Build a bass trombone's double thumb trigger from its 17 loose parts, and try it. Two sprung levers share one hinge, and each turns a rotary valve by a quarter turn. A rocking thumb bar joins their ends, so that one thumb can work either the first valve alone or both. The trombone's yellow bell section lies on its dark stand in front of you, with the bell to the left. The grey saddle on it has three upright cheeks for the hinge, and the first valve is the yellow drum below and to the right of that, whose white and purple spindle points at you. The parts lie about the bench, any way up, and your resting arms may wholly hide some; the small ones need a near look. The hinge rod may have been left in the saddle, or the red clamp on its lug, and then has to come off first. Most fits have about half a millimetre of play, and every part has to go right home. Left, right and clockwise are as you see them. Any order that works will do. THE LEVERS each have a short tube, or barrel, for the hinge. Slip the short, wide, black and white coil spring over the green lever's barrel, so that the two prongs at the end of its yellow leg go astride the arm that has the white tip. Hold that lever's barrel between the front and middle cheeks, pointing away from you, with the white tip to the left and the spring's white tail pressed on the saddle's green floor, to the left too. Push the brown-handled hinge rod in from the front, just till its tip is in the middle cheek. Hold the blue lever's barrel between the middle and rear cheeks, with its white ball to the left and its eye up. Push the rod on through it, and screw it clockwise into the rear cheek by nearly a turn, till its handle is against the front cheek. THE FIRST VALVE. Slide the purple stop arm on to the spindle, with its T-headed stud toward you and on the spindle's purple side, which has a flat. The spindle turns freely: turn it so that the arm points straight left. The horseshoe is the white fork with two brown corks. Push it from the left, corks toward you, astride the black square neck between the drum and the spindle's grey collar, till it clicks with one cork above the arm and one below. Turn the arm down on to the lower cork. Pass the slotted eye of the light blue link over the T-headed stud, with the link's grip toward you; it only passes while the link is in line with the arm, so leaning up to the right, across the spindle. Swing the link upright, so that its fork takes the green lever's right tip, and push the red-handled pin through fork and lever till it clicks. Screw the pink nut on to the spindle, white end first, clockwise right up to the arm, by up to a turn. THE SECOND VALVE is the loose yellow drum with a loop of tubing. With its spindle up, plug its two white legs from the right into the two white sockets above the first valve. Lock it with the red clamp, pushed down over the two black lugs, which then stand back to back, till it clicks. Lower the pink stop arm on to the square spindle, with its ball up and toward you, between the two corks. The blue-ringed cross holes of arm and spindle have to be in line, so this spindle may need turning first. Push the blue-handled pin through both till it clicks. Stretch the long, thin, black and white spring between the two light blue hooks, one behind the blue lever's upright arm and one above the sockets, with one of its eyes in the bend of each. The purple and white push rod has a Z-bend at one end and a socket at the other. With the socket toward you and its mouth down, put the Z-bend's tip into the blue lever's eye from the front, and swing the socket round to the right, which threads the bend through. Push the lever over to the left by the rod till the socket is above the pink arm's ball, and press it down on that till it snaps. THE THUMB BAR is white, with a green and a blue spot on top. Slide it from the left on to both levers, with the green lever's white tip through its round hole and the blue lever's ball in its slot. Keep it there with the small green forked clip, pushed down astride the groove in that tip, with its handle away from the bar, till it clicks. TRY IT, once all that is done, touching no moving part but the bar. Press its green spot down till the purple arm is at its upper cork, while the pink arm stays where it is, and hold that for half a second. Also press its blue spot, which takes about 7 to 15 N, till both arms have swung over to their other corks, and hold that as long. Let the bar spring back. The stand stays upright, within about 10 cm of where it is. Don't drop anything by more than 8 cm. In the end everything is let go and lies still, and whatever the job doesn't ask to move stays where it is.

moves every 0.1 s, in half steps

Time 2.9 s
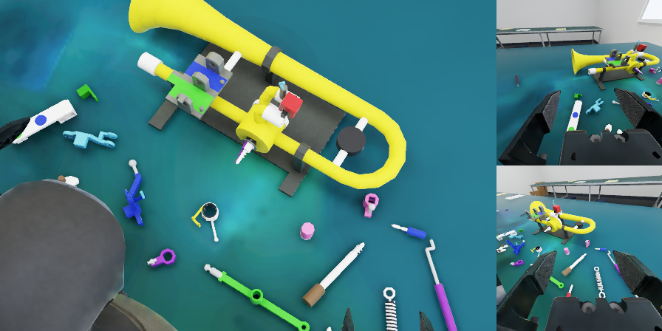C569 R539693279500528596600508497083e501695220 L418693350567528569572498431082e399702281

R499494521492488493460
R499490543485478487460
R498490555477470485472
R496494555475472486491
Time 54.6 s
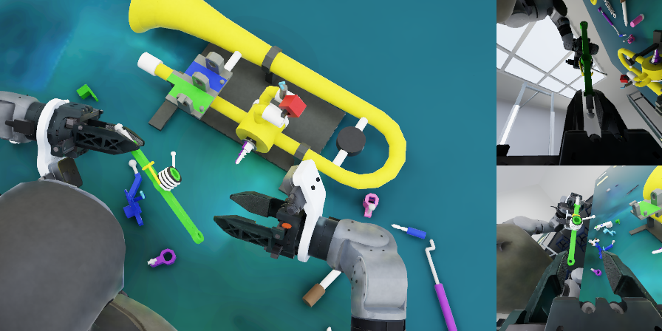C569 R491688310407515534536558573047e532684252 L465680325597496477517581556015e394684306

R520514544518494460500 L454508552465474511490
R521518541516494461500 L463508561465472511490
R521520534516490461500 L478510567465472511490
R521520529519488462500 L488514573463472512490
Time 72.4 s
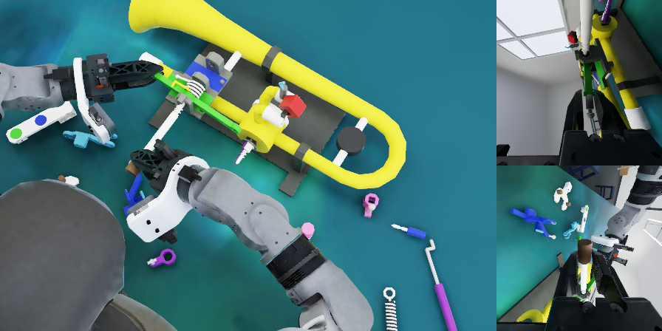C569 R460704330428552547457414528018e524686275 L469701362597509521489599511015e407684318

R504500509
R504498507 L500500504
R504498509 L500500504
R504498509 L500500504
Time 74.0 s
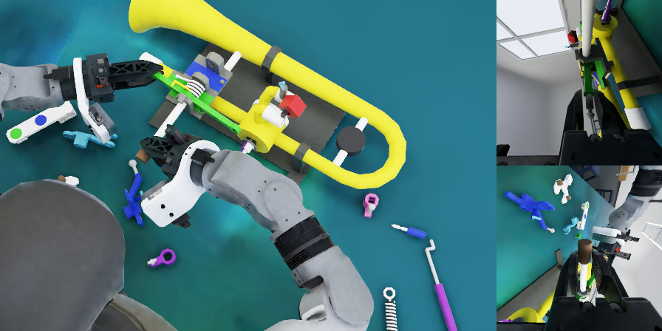C569 R463704335427551545456414527017e524683278 L469701362597509521489599511015e407684318

R514498520500506500490
R513500518
R512500514
R512498514
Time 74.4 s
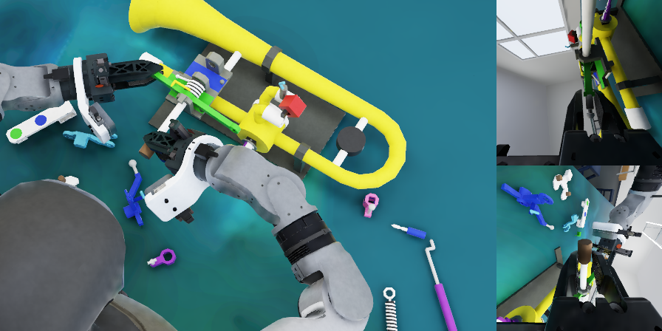C569 R464704337427552544456414527018e524683279 L469701362597509521489599511015e407684318

R513498518500506500490
R515498521500508500490
R513498521501508502490
R500500500500500500490
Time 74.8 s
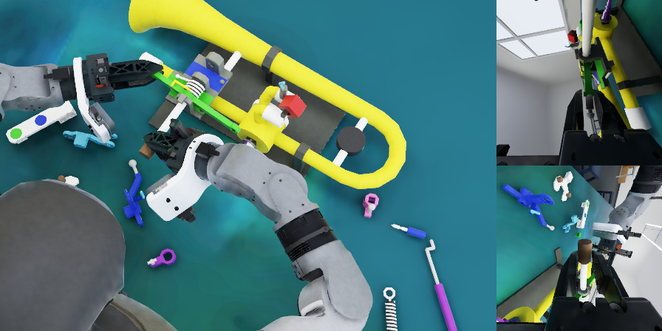C569 R464704337426551543456414526018e524683280 L469701362597508521489599511015e407684318

hold
hold
R504500503
R504500503
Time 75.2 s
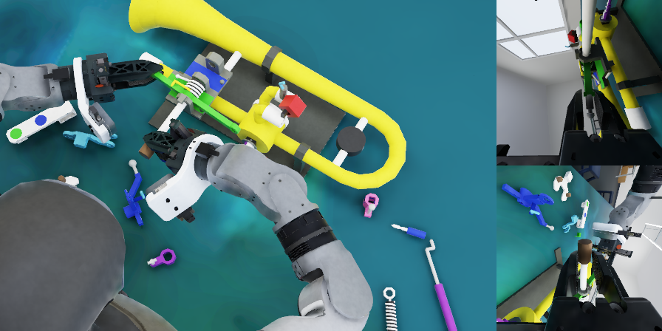C569 R464704337426551543456414526018e524682280 L469701362597508521489599511015e407684318

R504498503498500501490
R503496501
R506498504490500489490
R507498505484500477490
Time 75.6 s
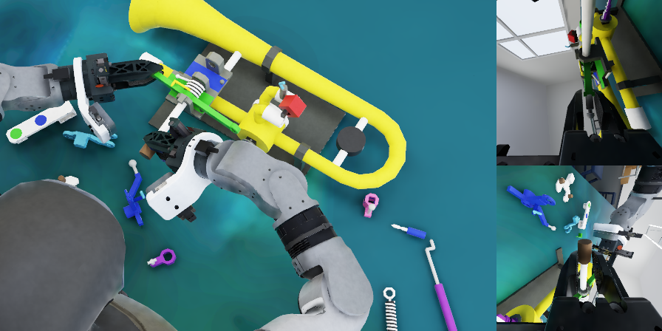C569 R464704336428556540451417528018e523681281 L469701362597508521489599511015e407684318

R509500509480502470490
R508500512479504472490
R510500515481506471490
R510500515482504473490
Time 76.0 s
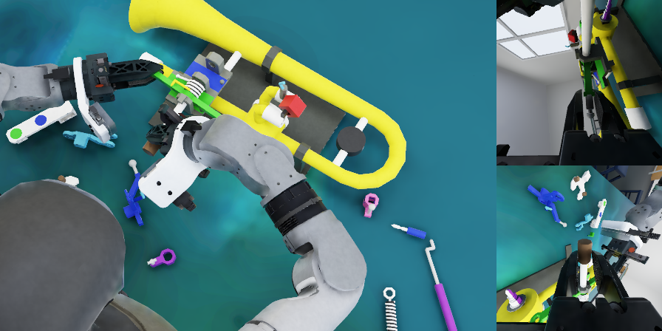C569 R466704337440574532437432537018e521676287 L469701362597508521489599511015e407684318

R511502513487502484490
R513500516495504494490
R511498517
R511498517
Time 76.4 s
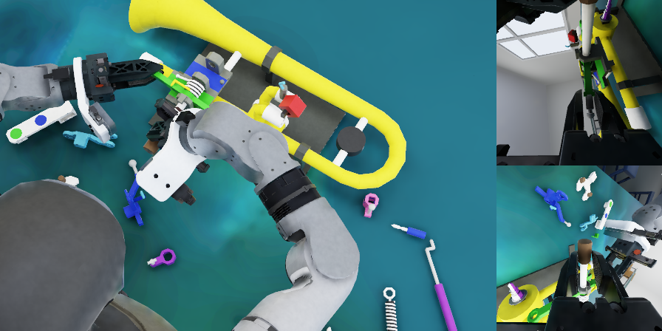C569 R466704338443578528433437539017e519673289 L469701362597508521489599511015e407684318

R510498515
R508498512
R507498510
R506498508
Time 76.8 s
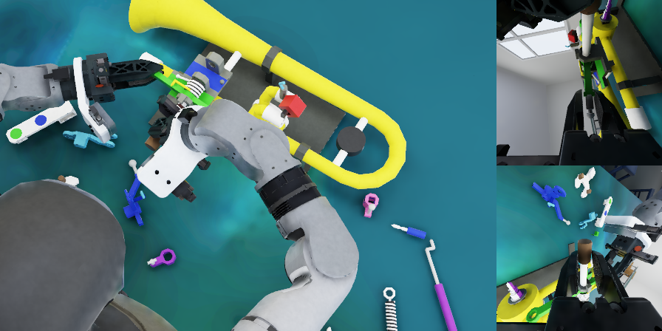C569 R466704339443577529434436541017e519673290 L469701362597508521489599511015e407684318

R507500505
R507500505
R507498505
R506498504 L498500501501500502514
R504498503 L498500501501500502512
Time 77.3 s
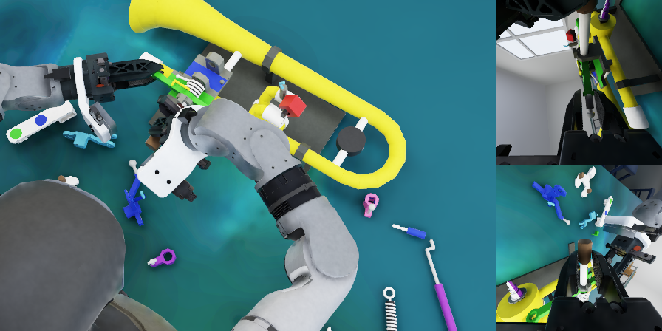C569 R466704339444577529434437540017e519673290 L469702363597510522487599511021e407684318

R504500503 L500498500500500500508
R504500503 L501492497
R504500503 L501492497
R504498503 L501494497
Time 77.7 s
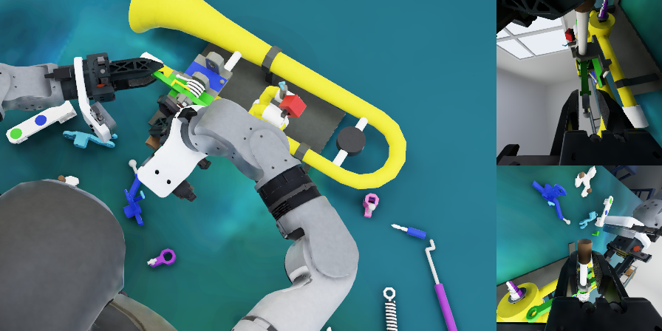C569 R467704339444577529434437540017e519673290 L469702363597510522487598511025e407684318

R504498503 L501496497
hold
hold
hold
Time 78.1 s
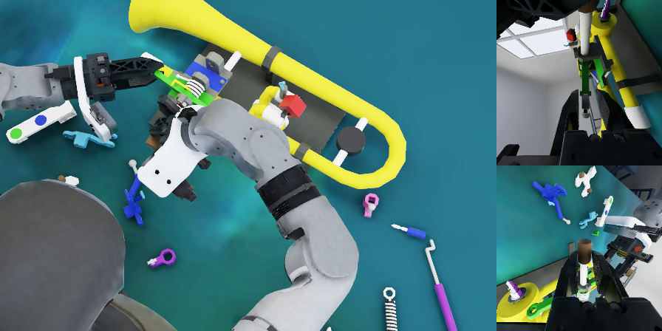C569 R467704339444577529434437540018e519673290 L469701363597510522488599511025e406684318

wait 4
L480498496
L462498492
L450496485
L448494481496500497500
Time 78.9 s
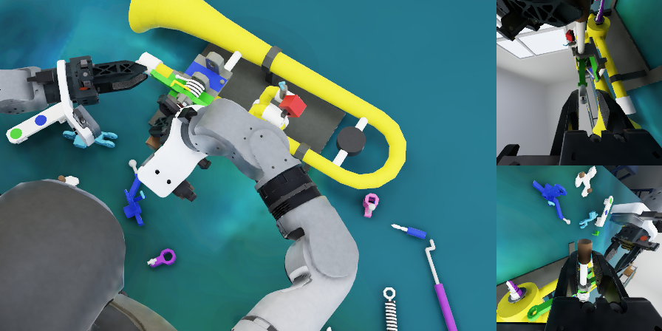C569 R467704340444577529434437540018e519673290 L462702361597511523486598510025e402683315

L460500464482494496500
L472502449470488490500
L485498443465484488500
L488490450466482486500
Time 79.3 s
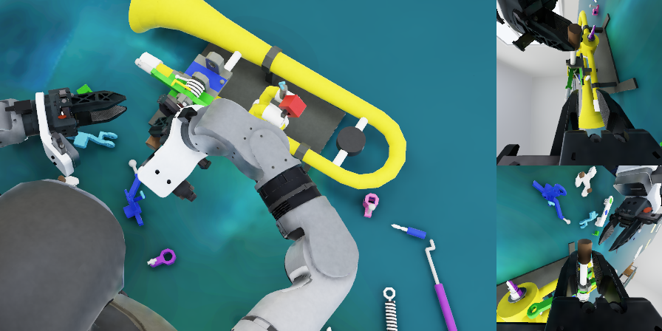C569 R467704340444577529434437540018e519673290 L455706351595516527487598489025e393684305

L490490453464482487517
L489494456463482489517
L490498458463482489509
L491502460463482489500
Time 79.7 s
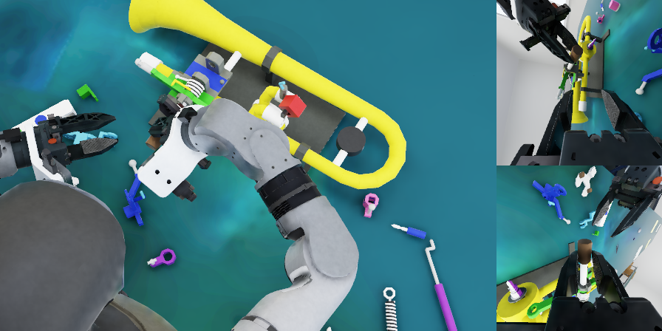C569 R467704339444577529434437540018e519673290 L453708342592519533494593464042e386683294

L490506462462480492500
L491508464462480492500
L492510466461482493500
L492512466461482493500
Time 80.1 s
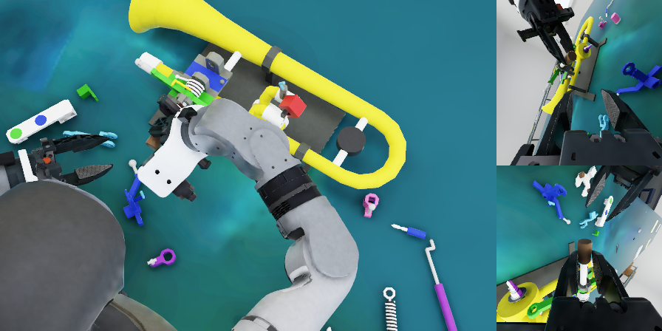C569 R467704339444577529434437540018e519673290 L451710334589525538502581442042e383679287

L490516467461482493500
L490518467459482494500
L492518470460482496500
L494520470460482496500
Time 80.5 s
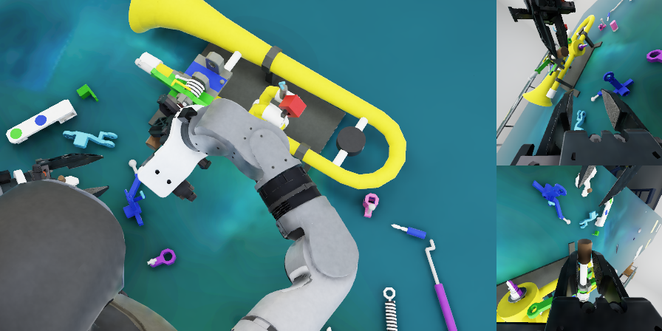C569 R467704339444577529434437540018e519673290 L449713329586532540511564424042e381676283

L495522471459482494500e497496472
L495524471457482495500e498498474
L496524473455480496500
L496522473455482496500
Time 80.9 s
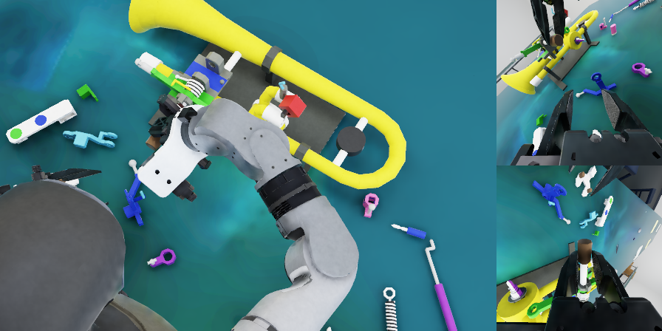C569 R467704339444577529434437540018e519673290 L448717325583540540522543412042e380675280

L497524477457482495500
L498526479457482495500
L500520482470488497500
L500520482470490499500
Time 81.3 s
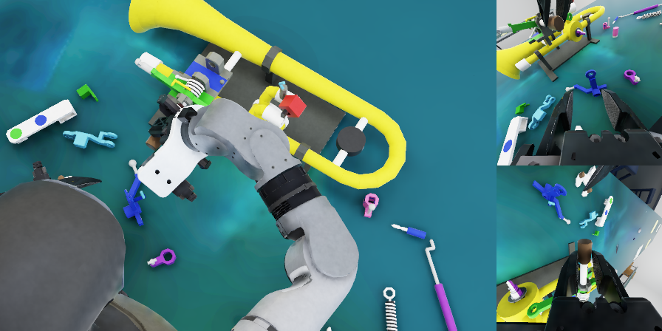C569 R467704339444577529434437540018e519673290 L448719323580545538531523408042e380675279

L500520482470490499500
L501520484470488499500
L501520484470488497500
L502520486468488498500
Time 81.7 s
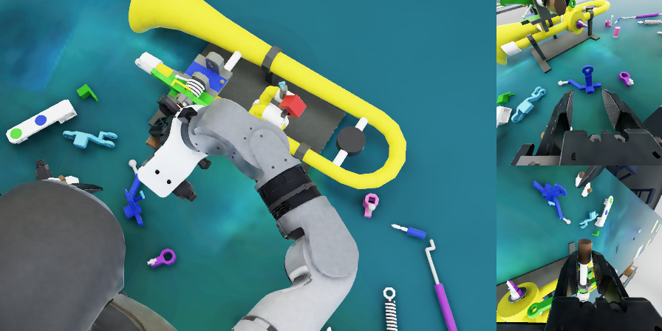C569 R467704339444578529434437540018e519673290 L448722321579550536538507408042e380675280

L500520487470488497500
L500516487479494499500
L499510489489496501500
L498506492
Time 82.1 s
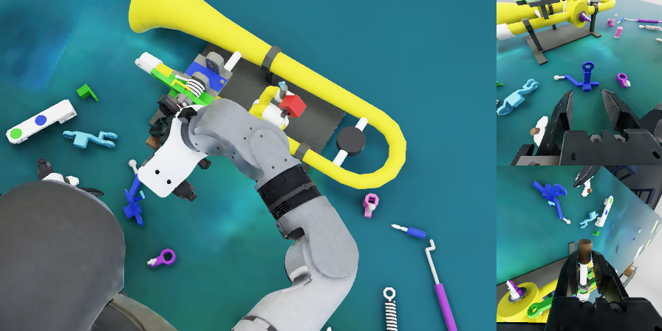C569 R467704339444578529434437540018e519673290 L449724321578553534541497409042e380675280

L498506492
L499506494
L499506494
L499506494
